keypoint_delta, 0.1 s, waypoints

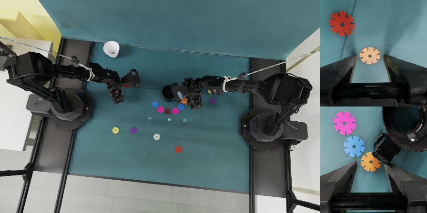R 139 1029 311, -28 96 -8, -29 0 96, 42. L -200 1036 349, 0 100 0, 25 0 -97, 42. Camera 1048, 1 97 26, 100 -1 0

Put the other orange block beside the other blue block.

R508485500501500500501500500 L500501501498501507502500493
